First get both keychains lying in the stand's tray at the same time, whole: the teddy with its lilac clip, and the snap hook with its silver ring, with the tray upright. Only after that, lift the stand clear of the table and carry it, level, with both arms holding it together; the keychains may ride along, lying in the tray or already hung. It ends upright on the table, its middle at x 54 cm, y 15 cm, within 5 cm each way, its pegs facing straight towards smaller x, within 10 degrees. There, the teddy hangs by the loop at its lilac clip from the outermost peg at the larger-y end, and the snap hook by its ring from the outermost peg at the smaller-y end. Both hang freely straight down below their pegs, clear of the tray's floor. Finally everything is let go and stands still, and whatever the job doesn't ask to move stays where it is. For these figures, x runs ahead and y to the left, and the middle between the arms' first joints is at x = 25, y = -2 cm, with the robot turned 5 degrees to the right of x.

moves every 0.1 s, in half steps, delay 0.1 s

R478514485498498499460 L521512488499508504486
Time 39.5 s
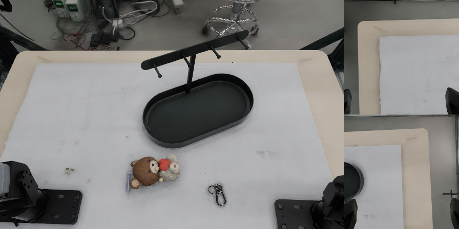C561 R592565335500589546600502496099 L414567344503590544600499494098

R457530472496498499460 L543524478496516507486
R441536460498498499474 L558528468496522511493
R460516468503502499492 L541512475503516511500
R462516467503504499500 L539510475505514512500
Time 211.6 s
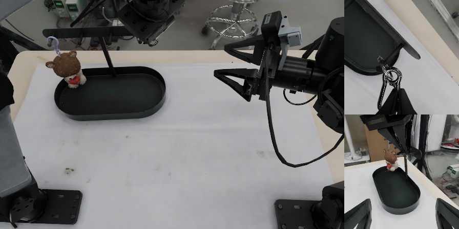C561 R522587331407511536537501593069 L488587346494594533570480568004

L494502506
L494502505
L494502505
L492502504
L494502505
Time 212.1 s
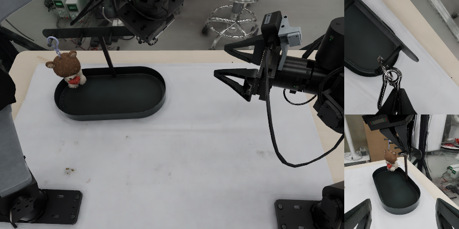C561 R522587331407511536537501593069 L487588347494594533570480568004

L497502501
hold
hold
hold
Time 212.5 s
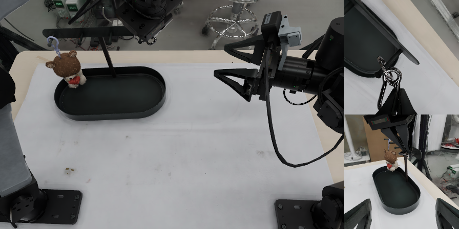C561 R522587331407511536537501593069 L487588347495594533571480568004

hold
L503502505505500506500
L505504510508500509500
L507508513512500514500
L505508512516500516500
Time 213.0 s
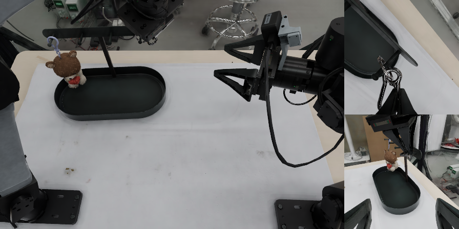C561 R522587331407511536537501593069 L487589348492594533571482568004

L506506506518500516500
L506508502518500516500
L503516503518498516500
L499524502517496518500
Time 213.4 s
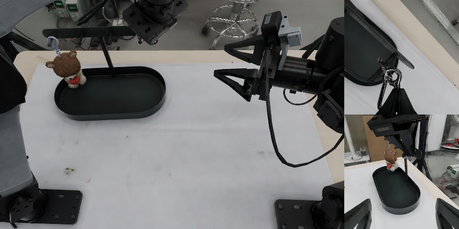C561 R522587331407511536537501593069 L488589349487591540573482566004

L496528499515496519500
L496528499515498517500
L496520499513498512500
L494518498513498512500
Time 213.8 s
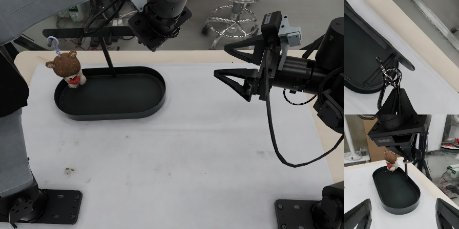C561 R522587331407511536537501593069 L488593349480587544574484565004

L494518498515498513500
L495514496511498512500
L495508496508498509500
L497504497507498504500
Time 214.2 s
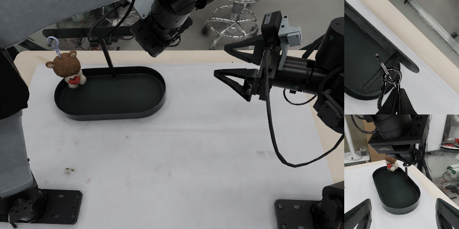C561 R522587331407511536537501593069 L488594349477585548574484565004

L497506497505498504500
L497506495505500504500
L497506495505500506500
L499502496
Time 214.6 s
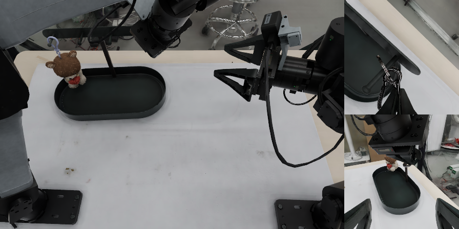C561 R522587331407511536537501593069 L487595349475584548575485565004

hold
hold
hold
hold
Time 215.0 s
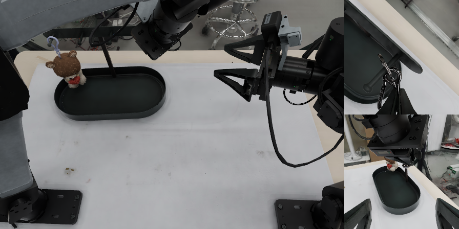C561 R522587331407511536537501593069 L487595349474583549575485565004

hold
hold
L501498498501500498514
L501498498501500498509
hold
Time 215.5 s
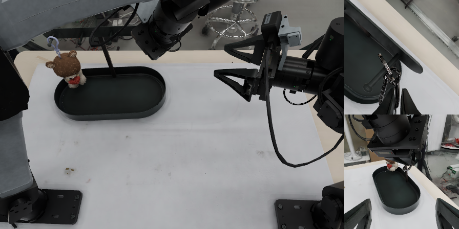C561 R522587331407511536537501593069 L487596349474583549575485565012

L500496500
L500496500
hold
L500496500
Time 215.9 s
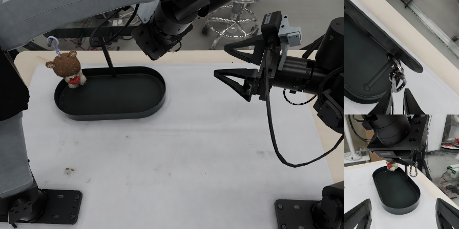C561 R522587331407511536537501593069 L487596349474583549575485565013

L500496500
L500496500
L500496500
hold
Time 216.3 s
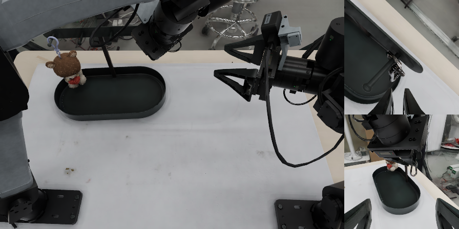C561 R522587331407511536537501593069 L487596349474583550575484565013

hold
hold
hold
hold
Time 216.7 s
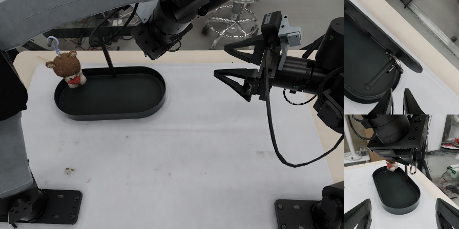C561 R522587331407511536537501593069 L487595349475583550575484565013

hold
hold
hold
hold
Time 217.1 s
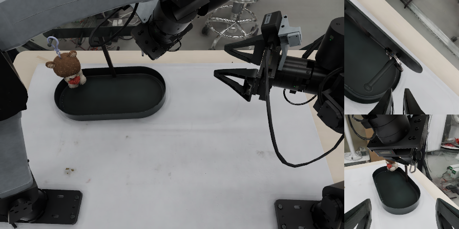C561 R522587331407511536537501593069 L487595349475583550575484565013

hold
hold
hold
hold
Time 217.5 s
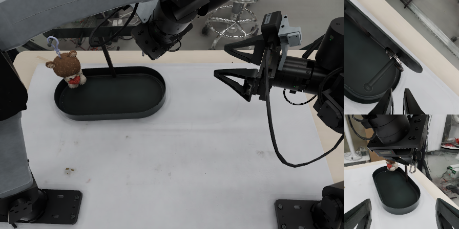C561 R522587331407511536537501593069 L487595349475583550575484565013

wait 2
L507496477497510501500
L513492454497520503500
L503486430496534507540
L492482420495542509540
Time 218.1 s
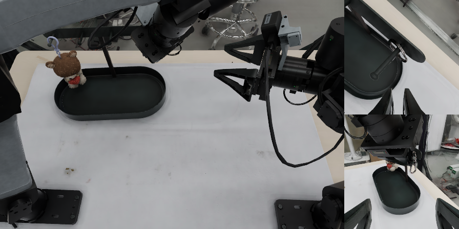C561 R522587331407511536537501593069 L488594345477583551578484561024

L488488446495532509535
L478488449495532509516
L471496447494532513508
L464496441494534513500
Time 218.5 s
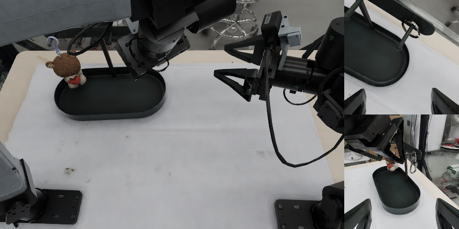C561 R522587331407511536537501593069 L486591335485583553587486547068

L476494457497528510500
L479498466497524510500
L484504470496522511500
L484504470494522511500
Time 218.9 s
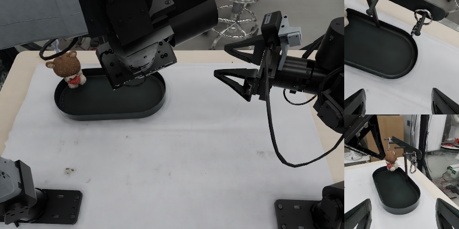C561 R522587331407511536537501593069 L481588327490583554593488535069

L486502472495520509500
L486504477497516510500
L488506479497514510500
L488508479496514511500
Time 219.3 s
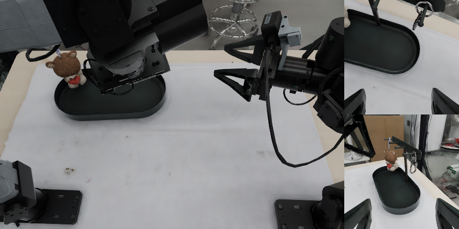C561 R522587331407511536537501593069 L479587323494584555595489528069

L487508481496514511500
L485506481497514510500
L486508483495510509500
L491510489495508509500
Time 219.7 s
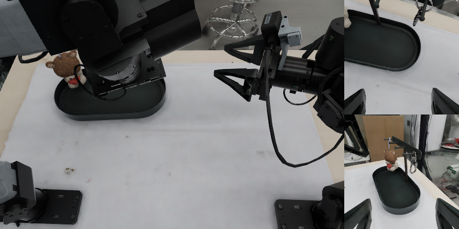C561 R522587331407511536537501593069 L478586321496584555597489523069

L494512492497506510500
L494512494496506511500
L494512494496504511500
L495512496497504510500
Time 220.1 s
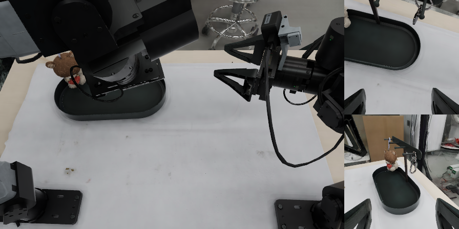C561 R522587331407511536537501593069 L477586321496584554597490522069

L499510497498504508500
L498510499498502506500
L500508500
L500508500
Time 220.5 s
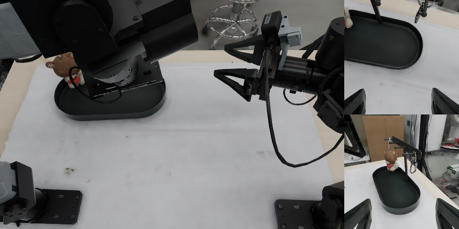C561 R522587331407511536537501593069 L477586320495584554597492521069

L500506500
L500504500
hold
hold
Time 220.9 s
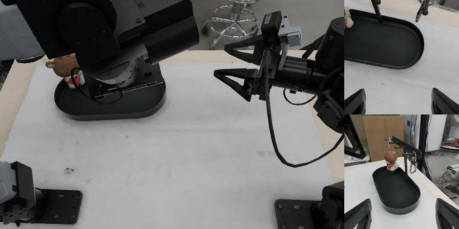C561 R522587331407511536537501593069 L477587320494584554598493521069

hold
hold
hold
hold
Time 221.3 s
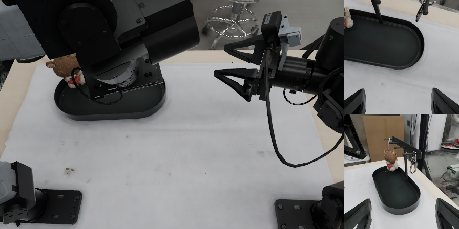C561 R522587331407511536537501593069 L477587320494584554598493521069

hold
hold
hold
hold
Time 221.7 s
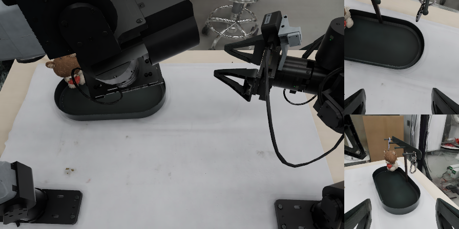C561 R522587331407511536537501593069 L477587320494584554598493521069

hold
hold
hold
hold
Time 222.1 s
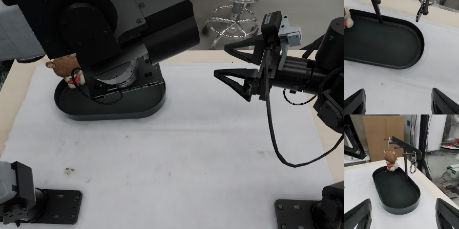C561 R522587331407511536537501593069 L477587320494584554598493521069

done
